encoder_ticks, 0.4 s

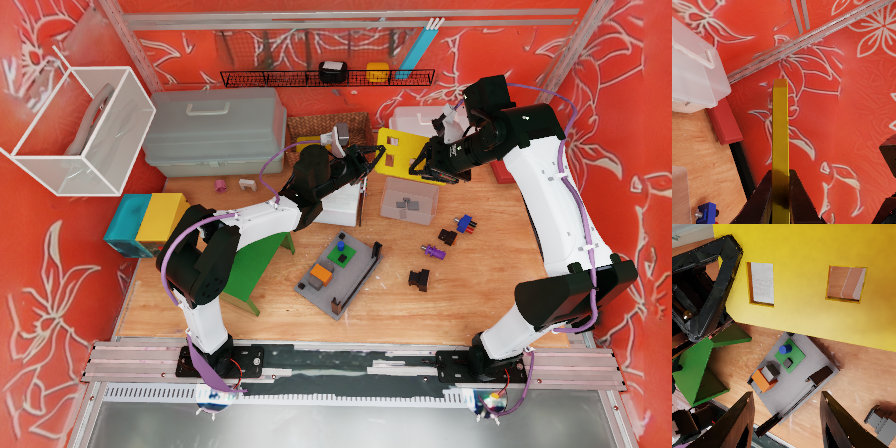R joints 13 95 111 -78 -27 19, 337 -143 293, 28 54 -79, 11 -84 -53, 35. L joints -36 107 69 40 19 -66, 421 -68 267, 57 -82 3, -35 -21 91, 7. Camera -117 12 845, 51 3 -86, 2 -100 -2
2198,3133,3306,1155,1737,2264,35,1633,3265,2830,2504,2267,1294,7

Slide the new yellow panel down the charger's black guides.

2182,3012,3185,1191,1504,1767,36,1693,3090,2847,2123,2545,1845,0
